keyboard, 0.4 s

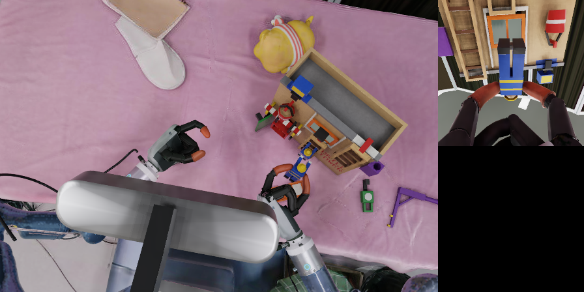R 167 852 104, 55 -10 83, -83 -5 55, 28, tips 28 103 115, 23 126 139, 4 69 73, -14 77 67, -32 79 67. L -33 889 171, 90 -42 -9, 23 30 93, 34, tips -17 92 120, -3 122 149, 7 71 81, 25 77 72, 45 80 77. Camera 1111, 0 98 18, 100 0 0

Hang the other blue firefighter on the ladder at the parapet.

R> d42 f2 s17 i1 e4 l3 x28 L> z7
